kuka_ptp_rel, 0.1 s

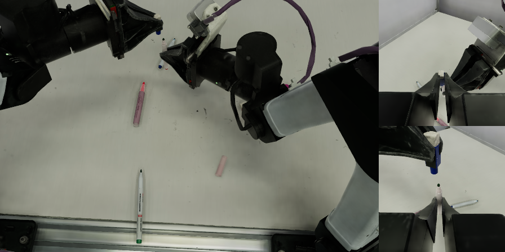R joints 33 102 33 66 -26 1, 332 -8 128, 53 85 -5, 85 -53 -2, 8. L joints -32 85 41 39 25 0, 336 13 214, 55 -84 -6, -84 -55 2, 10. Camera -99 -65 704, 44 2 -90, 5 -100 1

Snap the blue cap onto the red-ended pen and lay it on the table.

R: GRIP(0.0)
L: PTP_REL {A1 0.01, A2 -0.04, A3 -0.13, A4 0.11, A5 -0.03, A6 0.00}
L: GRIP(0.0)
